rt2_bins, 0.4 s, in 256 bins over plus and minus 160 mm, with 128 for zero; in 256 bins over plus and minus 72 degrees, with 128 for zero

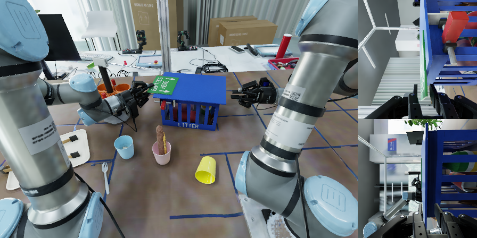R 491 -295 188, 15 99 0, 0 0 -100, 26. L 566 67 195, 60 -80 0, 0 0 -100, 22. Camera -144 -25 651, 73 -3 -68, -6 -100 -2

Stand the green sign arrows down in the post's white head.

0 128 128 128 128 128 128 177 128 128 128 128 128 128 255
